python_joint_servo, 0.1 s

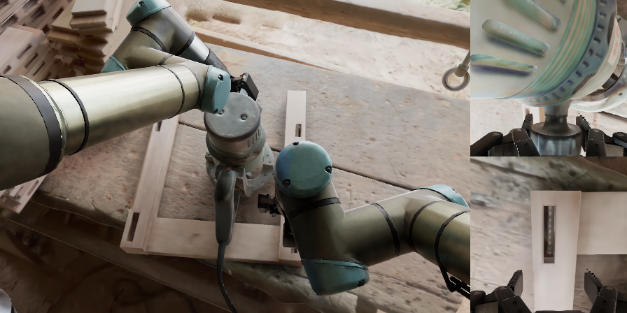R joints 113 -82 134 -152 -95 22, 366 -28 55, 20 0 -98, -3 100 0, 73. L joints 71 -65 103 -134 -127 -14, 569 90 122, -12 -59 -80, 6 80 -60, 54. Camera 71 -1 768, 50 14 -85, 14 -99 -8
right.servo_j([1.977, -1.438, 2.334, -2.659, -1.660, 0.380])
right.gripper.move(0.073)
left.servo_j([1.248, -1.132, 1.793, -2.332, -2.219, -0.240])
left.gripper.move(0.054)

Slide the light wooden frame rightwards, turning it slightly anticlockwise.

right.servo_j([1.970, -1.357, 2.343, -2.743, -1.657, 0.373])
right.gripper.move(0.063)
left.gripper.move(0.013)
